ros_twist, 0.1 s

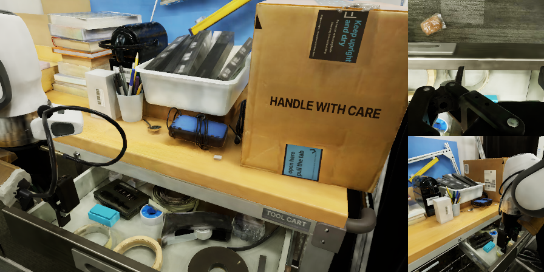R 356 53 300, -2 2 -100, -17 99 2, 87. Camera 185 -377 679, 75 45 -48, 53 -84 4

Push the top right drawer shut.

twist: {linear: {x: -0.123, y: -0.009, z: -0.064}, angular: {x: 0.01, y: 0.01, z: 0.04}}
gripper: {position: 0.087}
